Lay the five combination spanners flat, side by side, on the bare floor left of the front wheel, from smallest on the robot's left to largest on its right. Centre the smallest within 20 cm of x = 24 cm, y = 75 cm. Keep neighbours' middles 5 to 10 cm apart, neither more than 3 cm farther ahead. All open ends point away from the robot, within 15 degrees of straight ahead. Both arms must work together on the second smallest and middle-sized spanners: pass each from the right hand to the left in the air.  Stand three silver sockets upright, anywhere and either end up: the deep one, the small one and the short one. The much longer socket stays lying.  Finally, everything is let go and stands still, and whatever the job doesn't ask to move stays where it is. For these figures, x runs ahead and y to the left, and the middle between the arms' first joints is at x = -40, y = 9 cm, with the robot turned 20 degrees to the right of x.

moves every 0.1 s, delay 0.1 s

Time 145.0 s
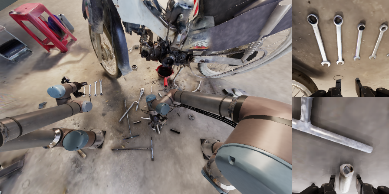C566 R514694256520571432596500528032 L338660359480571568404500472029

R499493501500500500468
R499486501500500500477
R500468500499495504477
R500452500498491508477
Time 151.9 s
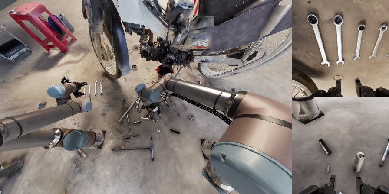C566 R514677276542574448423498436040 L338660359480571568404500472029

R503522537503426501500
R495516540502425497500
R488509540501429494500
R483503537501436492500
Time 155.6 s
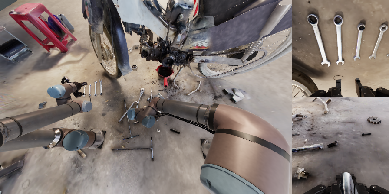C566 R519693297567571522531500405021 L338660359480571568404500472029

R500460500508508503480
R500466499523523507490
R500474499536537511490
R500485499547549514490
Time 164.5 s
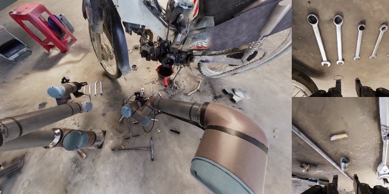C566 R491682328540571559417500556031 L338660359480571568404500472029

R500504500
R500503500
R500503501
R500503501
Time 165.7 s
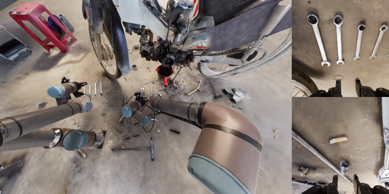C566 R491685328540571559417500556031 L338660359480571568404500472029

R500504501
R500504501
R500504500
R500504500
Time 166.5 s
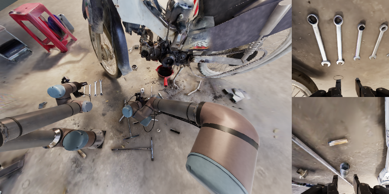C566 R492687328540570559417500556031 L338660359480571568404500472029

R500504500
R500504501
R500504501500499500500
R501504501
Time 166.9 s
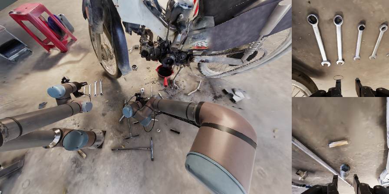C566 R492688329540570559417500556031 L338660359480571568404500472029

R501504501
R501504500
R501504500
R500504500
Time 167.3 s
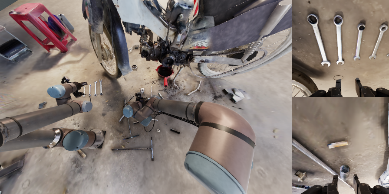C566 R492689329539570559417500555031 L338660359480571568404500472029

R500504500
R500504500
R500504500
R500504500
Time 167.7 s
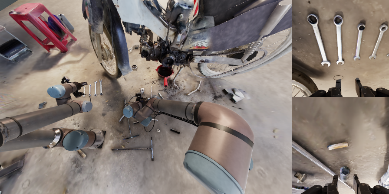C566 R492689329539570559417500555031 L338660359480571568404500472029

R500504500
R500504500
R500505500
R501505500
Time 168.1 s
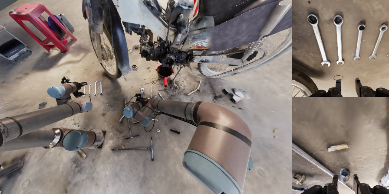C566 R492690329539570559417500555031 L338660359480571568404500472029

R501505500
R501505500
R500504500
R500504500
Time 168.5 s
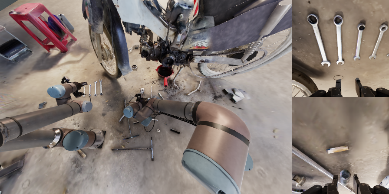C566 R492691329539570559417500555031 L338660359480571568404500472029

R500504500
R500505500
R500504500
R500504500
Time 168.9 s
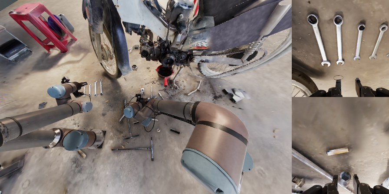C566 R492692329539570559417500555031 L338660359480571568404500472029

R500504500
R500503499
R500503499
hold
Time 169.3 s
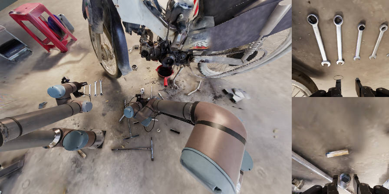C566 R492693329539570559417500555031 L338660359480571568404500472029

hold
hold
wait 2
R500500500500499500470
R500500500500499500470
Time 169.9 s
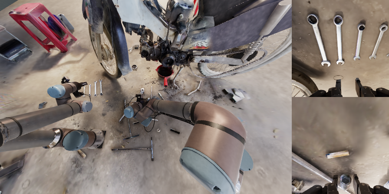C566 R492693329539570559417500555031 L338660359480571568404500472029

R500500500500499500470
hold
R500491500500500500478
R500483500500500500479
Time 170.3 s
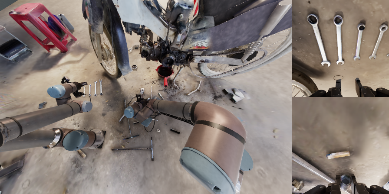C566 R492694329539570560416500554022 L338660359480571568404500472029

R496474503500495500479
R491466506500490500479
R486467510500484500490
R482470512500479501490
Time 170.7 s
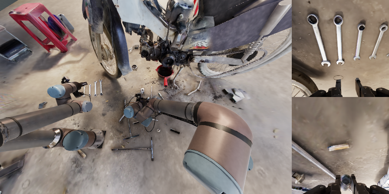C566 R491689329537570561414501551022 L338660359480571568404500472029

R480473514500475501490
R479475515500474501490
R479477516500473500490
R479478516500473500490
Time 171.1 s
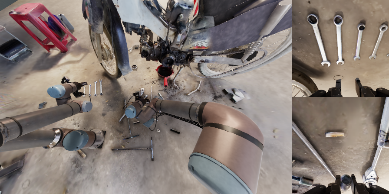C566 R486683332524571566406500534022 L338660359480571568404500472029

R484483512497464485490
R489487508494455469490
R494491505491446455490
R497494503490440445490
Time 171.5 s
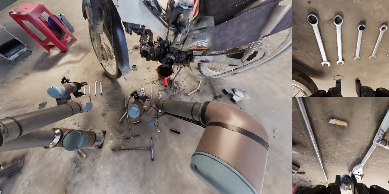C566 R482679335512571570401511505022 L338660359480571568404500472029

R499496502489437440490
R500496502489435437490
R500497502489434435490
R500497501489432434490
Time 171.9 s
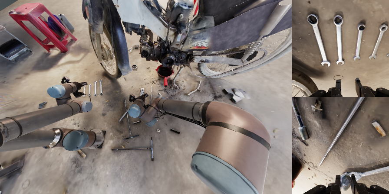C566 R481679335510571570426552458022 L338660359480571568404500472029

R501497501489431432490
R500497501489429431490
R500497501489428429490
R500497501488427428490
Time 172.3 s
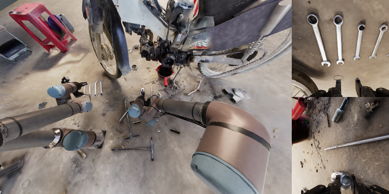C566 R481679335510571570496570429022 L338660359480571568404500472029

R500498501488425426490
R500498501488424424490
R500498501487422423490
R500498501487420422490
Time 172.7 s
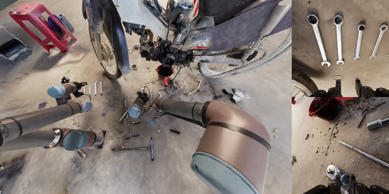C566 R482678335510571570554555437022 L338660359480571568404500472029

R500499501489435436490
R500499501492449450490
R500499501494464464490
R500500501496477478490
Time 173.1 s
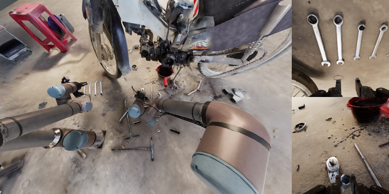C566 R481678335510571570595515471022 L338660359480571568404500472029

R501500501498488488490
R501500501499494494490
R501500501500498497490
R500511501
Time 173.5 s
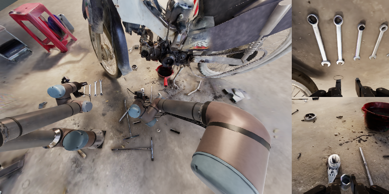C566 R481678335510571570599501486022 L338660359480571568404500472029

R500531501
R500541501
R500536500
R500526500
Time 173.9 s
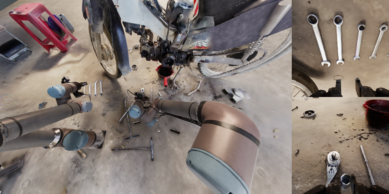C566 R482684335510571570599499486022 L338660359480571568404500472029

R500515499
R500507499
R500503500
hold
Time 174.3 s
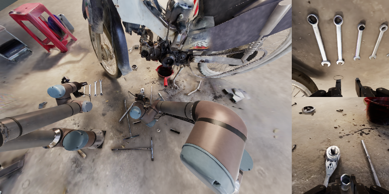C566 R482688335510571570599499486022 L338660359480571568404500472029

hold
hold
hold
R500499500500500501519
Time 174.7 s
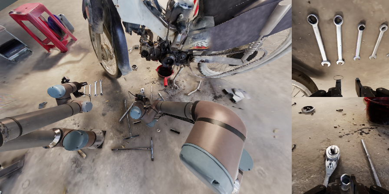C566 R482689335510571570599500486022 L338660359480571568404500472029

R500499500500500500519
R500499500500500500519
R500499500500500500519
R498491492499500500519
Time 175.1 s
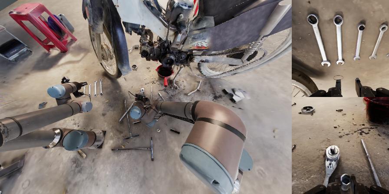C566 R482689335510571570599500486038 L338660359480571568404500472029

R496483484
R484469476495500501500
R472458471491500502500
R459451472485500503500
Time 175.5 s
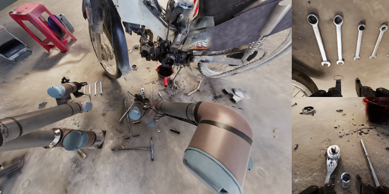C566 R480685331510572568599499486041 L338660359480571568404500472029

R448447474481500504500
R449451478480500504500
R452456482481500503500
R466467487486500502500
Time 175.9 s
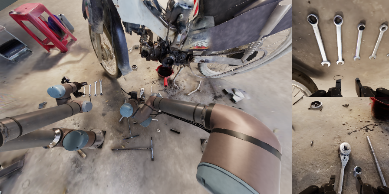C566 R468673325508582556599500486041 L338660359480571568404500472029

R478478492491500502500
R488487495495500501500
R494492498
R497495499
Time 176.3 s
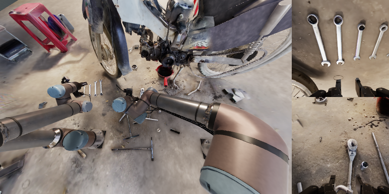C566 R463669323508586550599500486041 L338660359480571568404500472029

R498496500
R499497500
hold
hold
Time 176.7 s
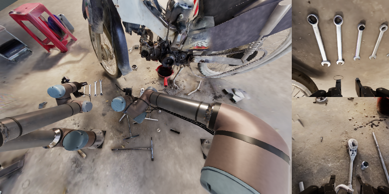C566 R463668323507587549599500486041 L338660359480571568404500472029

hold
hold
hold
hold
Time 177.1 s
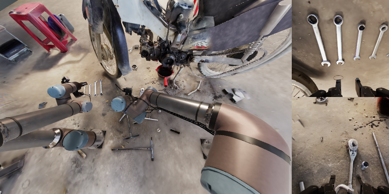C566 R463667323507587550599500486041 L338660359480571568404500472029

hold
hold
hold
hold
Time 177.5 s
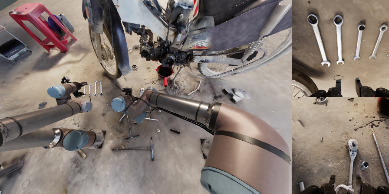C566 R463667323507586550599500486041 L338660359480571568404500472029

hold
hold
hold
hold
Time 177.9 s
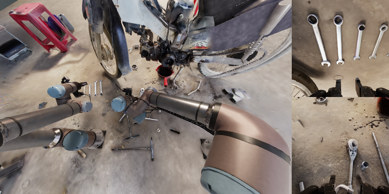C566 R463668323507586550599500486041 L338660359480571568404500472029

done
